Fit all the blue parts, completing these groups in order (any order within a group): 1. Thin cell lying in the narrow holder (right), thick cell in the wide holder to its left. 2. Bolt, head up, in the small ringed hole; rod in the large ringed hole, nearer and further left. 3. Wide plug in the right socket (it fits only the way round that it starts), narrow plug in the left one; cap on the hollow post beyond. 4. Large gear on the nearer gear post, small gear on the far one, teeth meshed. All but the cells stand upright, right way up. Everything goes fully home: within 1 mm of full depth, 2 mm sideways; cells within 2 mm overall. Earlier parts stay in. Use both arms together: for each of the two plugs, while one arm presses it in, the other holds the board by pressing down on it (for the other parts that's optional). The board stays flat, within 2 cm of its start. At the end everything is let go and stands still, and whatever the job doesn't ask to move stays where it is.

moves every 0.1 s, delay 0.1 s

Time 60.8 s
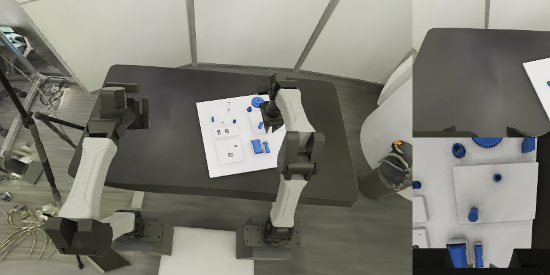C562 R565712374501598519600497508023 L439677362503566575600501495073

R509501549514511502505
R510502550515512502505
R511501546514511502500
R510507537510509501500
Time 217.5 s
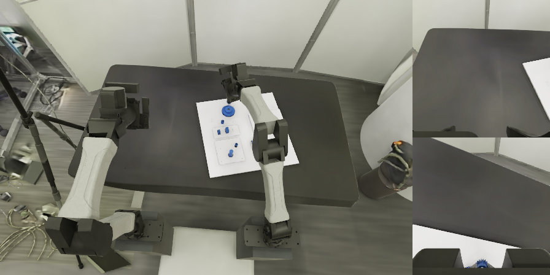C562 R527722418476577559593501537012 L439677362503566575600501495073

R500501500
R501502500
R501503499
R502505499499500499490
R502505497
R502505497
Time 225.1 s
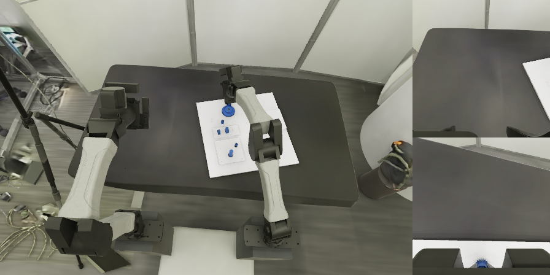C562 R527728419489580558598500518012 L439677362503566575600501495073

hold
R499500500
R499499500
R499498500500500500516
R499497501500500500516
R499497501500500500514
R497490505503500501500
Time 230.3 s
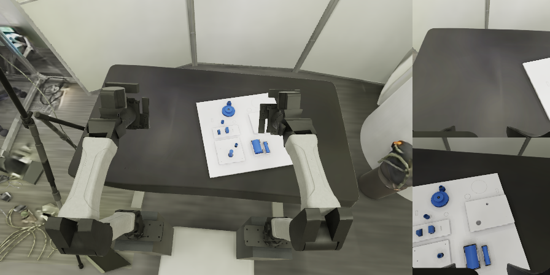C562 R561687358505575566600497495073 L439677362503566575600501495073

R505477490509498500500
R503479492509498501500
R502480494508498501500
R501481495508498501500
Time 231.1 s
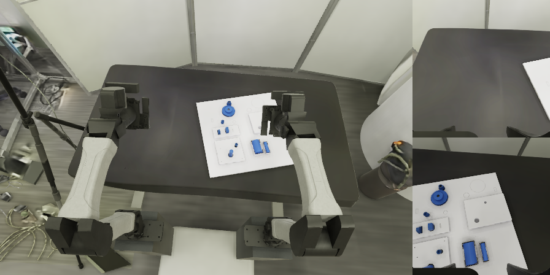C562 R563684356505573568600498496073 L439677362503566575600501495073

R501487500506499500500
R500494500503499500500
hold
hold
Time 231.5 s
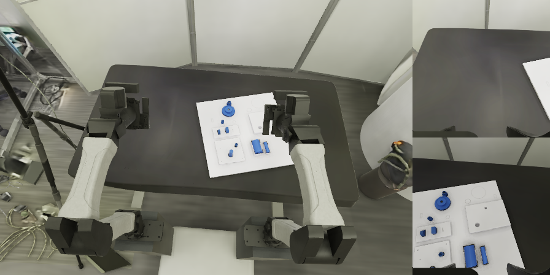C562 R563681356503570571600498497073 L439677362503566575600501495073

hold
hold
hold
hold
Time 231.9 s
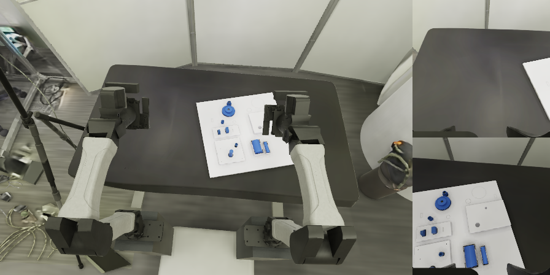C562 R563681356503570571600498497073 L439677362503566575600501495073

hold
hold
hold
hold
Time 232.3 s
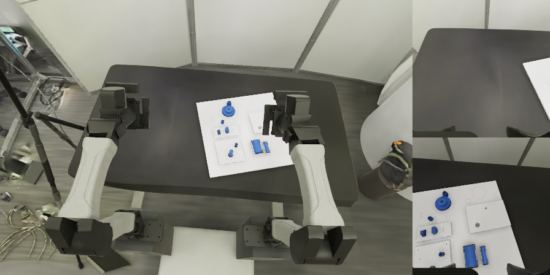C562 R563681356503570571600498497073 L439677362503566575600501495073

hold
hold
hold
hold
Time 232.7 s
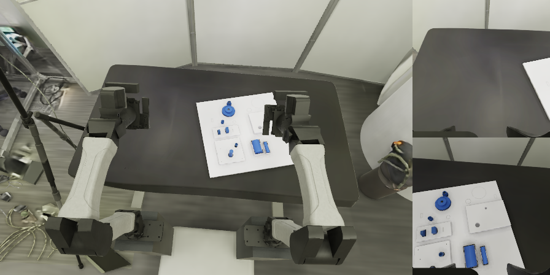C562 R563681356503570571600498497073 L439677362503566575600501495073

done
